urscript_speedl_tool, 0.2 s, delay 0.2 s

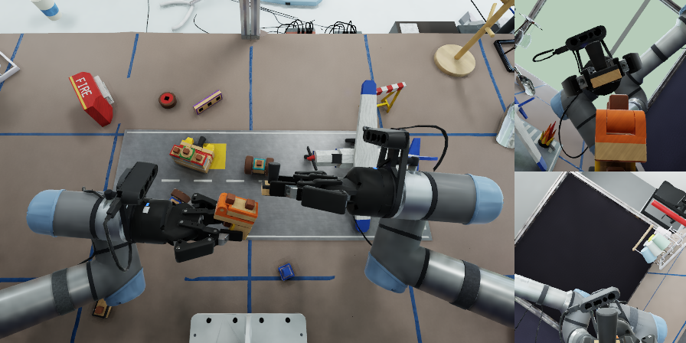R 33 380 118, -100 -3 6, 1 83 56, 32. L -33 451 63, 100 6 -7, -3 -56 -83, 32. Camera 691, 1 94 35, 100 -1 0

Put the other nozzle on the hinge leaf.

speedl(in_tool([-0.001, -0.001, -0.002, -0.02, 0.00, -0.01]), a=5) # right
rq_move(255) # right
speedl(in_tool([0.000, 0.000, 0.000, 0.00, 0.00, 0.00]), a=5) # left
rq_move(254) # left
